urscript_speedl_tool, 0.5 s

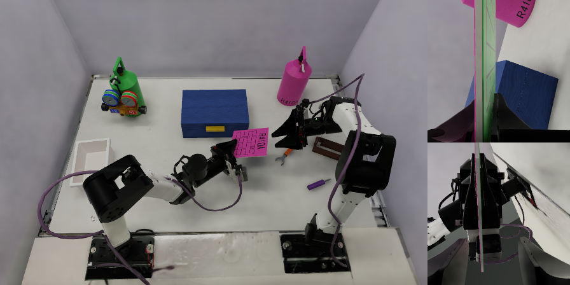R 212 752 477, -92 38 8, 33 88 -32, 40. L 75 783 474, 81 2 59, 26 89 -38, 3. Camera 939, 0 85 52, 100 0 0

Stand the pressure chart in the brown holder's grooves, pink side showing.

speedl(in_tool([0.001, -0.001, -0.001, 0.00, -0.01, 0.01]), a=5) # right
rq_move(144) # right
speedl(in_tool([-0.002, 0.002, 0.001, 0.01, 0.00, 0.00]), a=5) # left
rq_move(255) # left
